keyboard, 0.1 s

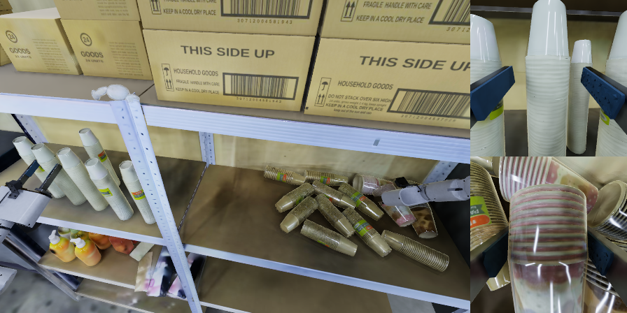R 546 622 532, 3 80 60, 98 -13 13, 68. L -613 479 542, 22 -32 92, 97 0 -23, 76. Base. Head 0 39. Camera 685, 0 63 78, 100 0 0

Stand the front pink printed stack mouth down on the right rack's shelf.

R> a13 r19 s3 i1 j4 x5 L> a6 r2 s21 x1
